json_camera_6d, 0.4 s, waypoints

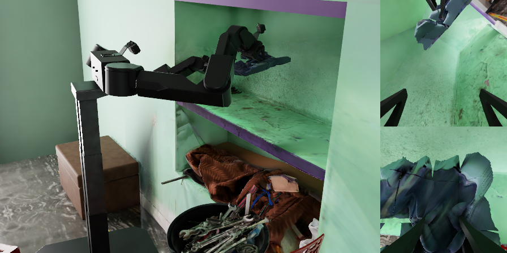R 288 -280 1734, 60 50 62, 56 30 -78, 42. L 190 -274 1974, 71 19 -67, -36 92 -13, 99. Camera 626, 0 -94 -34
{"right": {"position": [0.288, -0.280, 1.734], "rotation": [0.577, -0.810, 0.099, 0.555, 0.301, -0.775], "gripper": 0.042}, "left": {"position": [0.190, -0.274, 1.974], "rotation": [-0.601, -0.332, -0.727, -0.359, 0.925, -0.126], "gripper": 0.099}}

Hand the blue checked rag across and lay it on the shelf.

{"right": {"position": [0.272, -0.298, 1.741], "rotation": [0.536, -0.836, 0.117, 0.595, 0.276, -0.755], "gripper": 0.000}, "left": {"position": [0.195, -0.274, 1.965], "rotation": [-0.627, -0.312, -0.714, -0.356, 0.930, -0.093], "gripper": 0.099}}
